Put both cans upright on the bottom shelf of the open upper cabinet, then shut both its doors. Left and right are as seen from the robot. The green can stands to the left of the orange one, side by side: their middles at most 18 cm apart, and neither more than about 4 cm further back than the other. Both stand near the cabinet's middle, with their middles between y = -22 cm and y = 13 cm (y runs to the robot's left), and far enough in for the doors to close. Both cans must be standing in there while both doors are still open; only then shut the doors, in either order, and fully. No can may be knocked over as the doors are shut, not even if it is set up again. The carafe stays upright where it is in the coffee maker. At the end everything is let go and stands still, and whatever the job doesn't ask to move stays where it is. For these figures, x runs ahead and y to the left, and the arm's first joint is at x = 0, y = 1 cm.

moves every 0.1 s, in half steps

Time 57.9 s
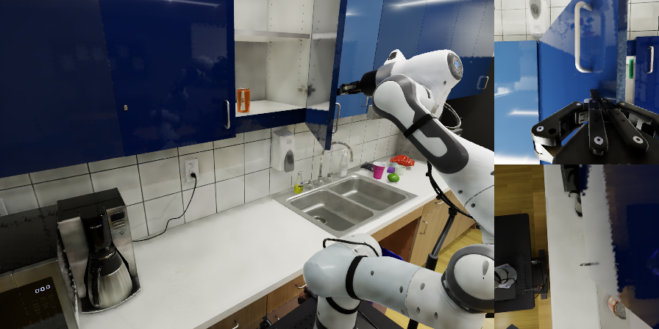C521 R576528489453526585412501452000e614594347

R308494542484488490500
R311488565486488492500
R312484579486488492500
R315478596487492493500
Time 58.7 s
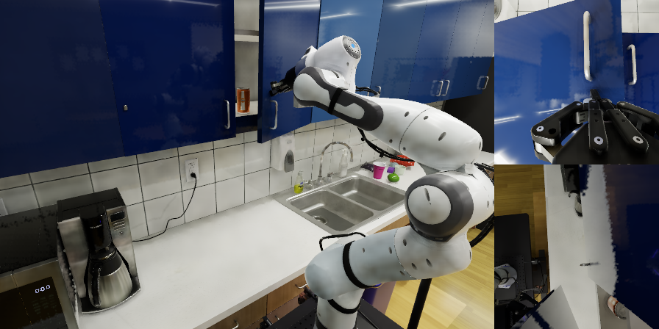C521 R520531511450542576417501444000e599565370

R363470629
R397468609
R421468587
R447466563
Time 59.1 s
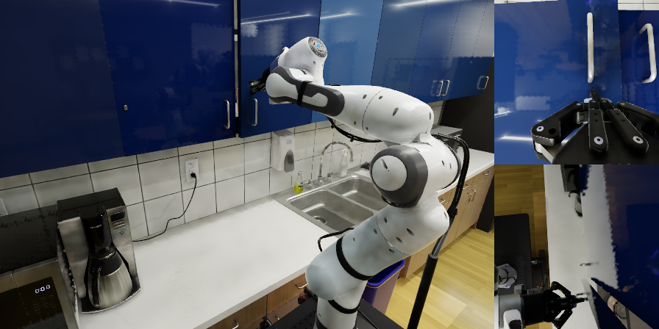C521 R506532525450543575417501444000e589556383

R464466546
R478466529
R486470517
R506472491
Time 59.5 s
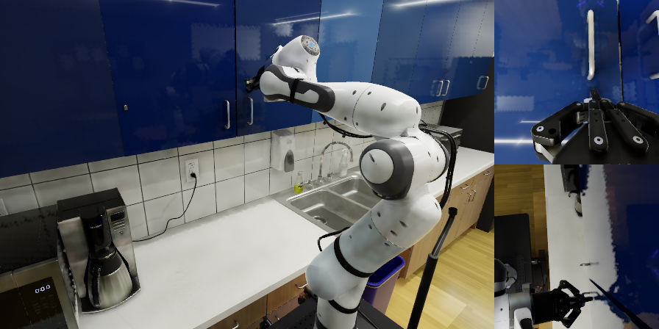C521 R502530529451543576417502445000e585554387

R521476470
R546478433500498503540
R568484399500498503540
R572494392499498501540
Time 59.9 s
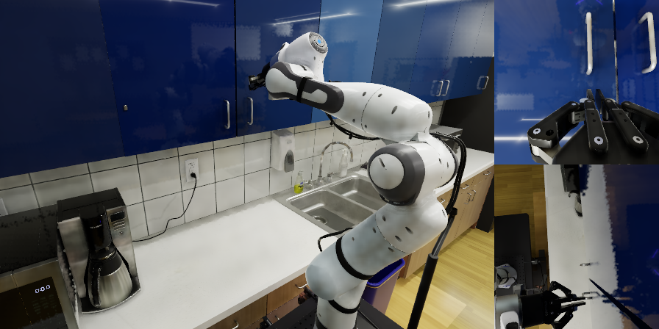C521 R505527525450541576417501444011e588555384

R569500394499500499540
R548506424499500499540
R526510456499502496540
R511510480499502496540
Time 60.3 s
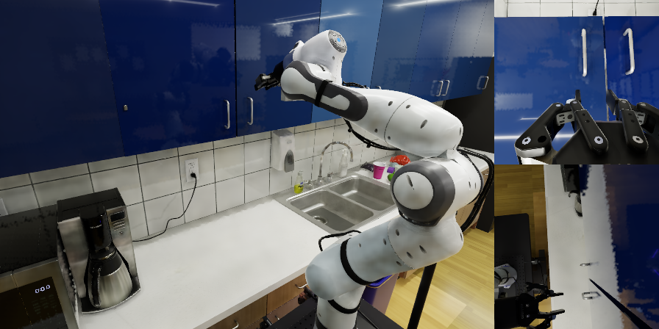C521 R513527512448540575418499443049e596561374

R506508494499502496540
R504504499499502496535
R504500499499504496526
R504498499499502496518
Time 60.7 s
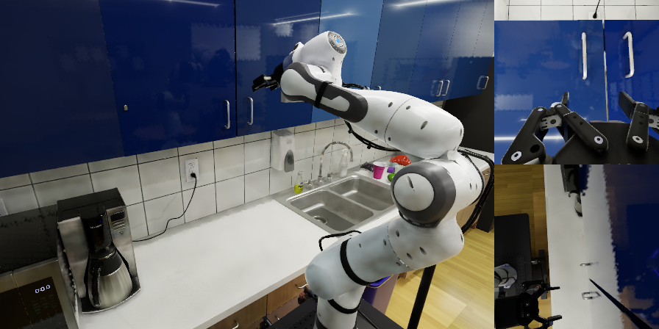C521 R514528512449542575417500444083e596561373

R503496497500502497509
R501494499
R500494500
R500494500
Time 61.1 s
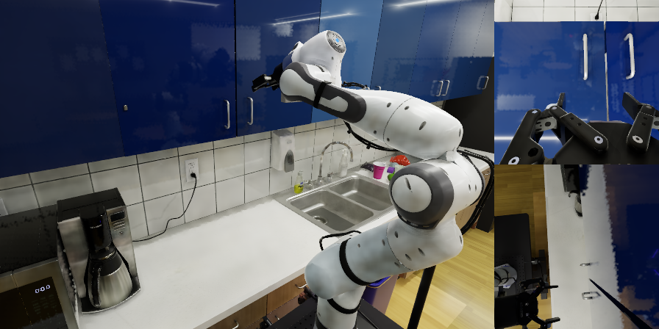C521 R514528512450542576417501445088e595561372

R500496500
R499496501
hold
hold
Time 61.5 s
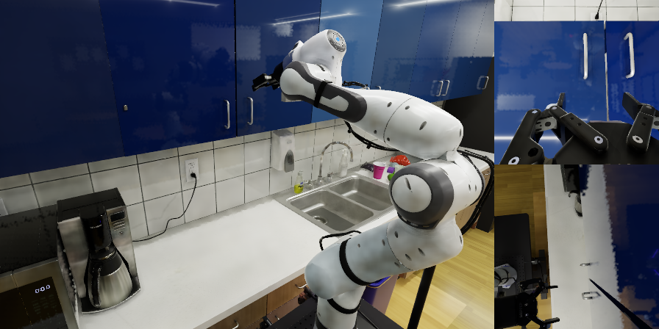C521 R514527512450542576417501445088e595561372

hold
hold
hold
hold
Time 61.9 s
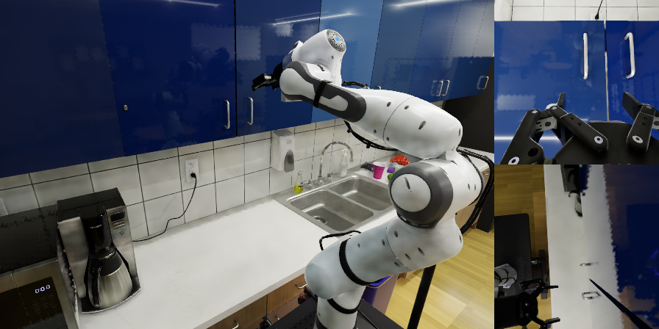C521 R514527512450542576417501445088e594561372

hold
hold
hold
hold
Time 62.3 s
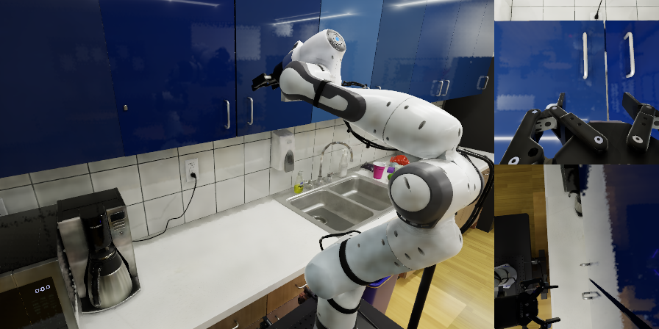C521 R514527512450542576417500445088e594561372

hold
hold
hold
hold
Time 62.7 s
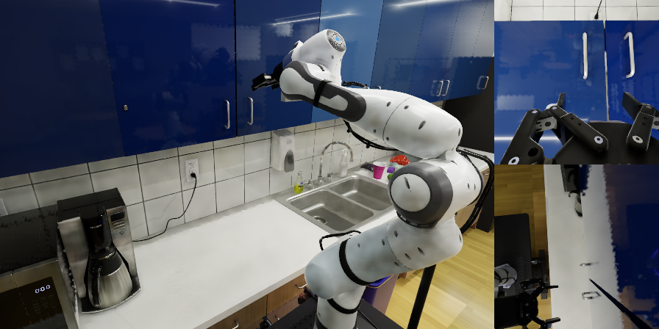C521 R514527512450542576417500445088e594561372

done
